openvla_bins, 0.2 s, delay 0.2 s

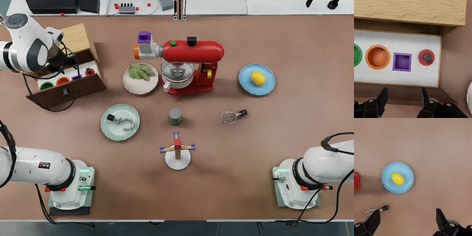R 515 -406 760, 7 39 92, 100 -2 -7, 89. L -516 -231 1008, -3 22 98, 91 -39 11, 58. Camera 1058, -1 -36 -93

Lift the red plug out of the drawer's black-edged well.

128 128 128 128 128 128 255 133 127 149 122 131 130 225
